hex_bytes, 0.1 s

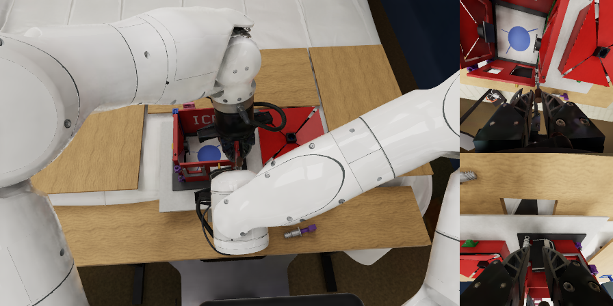R 0 617 220, -3 90 43, -100 1 -8, 21. L 20 560 267, 8 97 -25, 95 0 31, 14. Camera 735, 0 90 44, 100 0 0

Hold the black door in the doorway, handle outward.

83D7547AC80D8BC801BDB80280280B7DC7FF779FFF
